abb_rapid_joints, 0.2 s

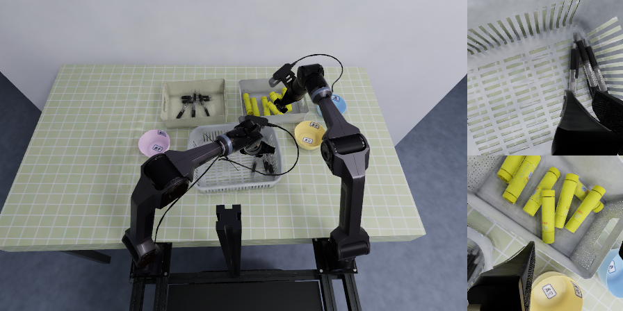R joints 10 128 -118 2 65 -31, 520 -180 129, 37 5 -93, 62 -75 21, 99. L joints -52 113 -91 15 53 -45, 329 -41 86, 32 -9 -94, -25 -97 1, 26. Camera -138 14 894, 48 2 -87, 0 -100 -2
T_ROB_R: MoveAbsJ [10.3,128.2,-118.2,1.8,64.9,-30.8], vmax, fine, tool0;
T_ROB_R: g_MoveTo 98.8;
T_ROB_L: MoveAbsJ [-52.5,112.8,-91.1,14.7,53.2,-44.6], vmax, fine, tool0;
T_ROB_L: g_MoveTo 25.5;

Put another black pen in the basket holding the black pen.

T_ROB_R: MoveAbsJ [9.5,127.1,-116.7,3.1,65.6,-33.8], vmax, fine, tool0;
T_ROB_R: g_MoveTo 99.8;
T_ROB_L: MoveAbsJ [-52.7,113.7,-89.5,15.4,51.3,-45.5], vmax, fine, tool0;
T_ROB_L: g_MoveTo 26.7;
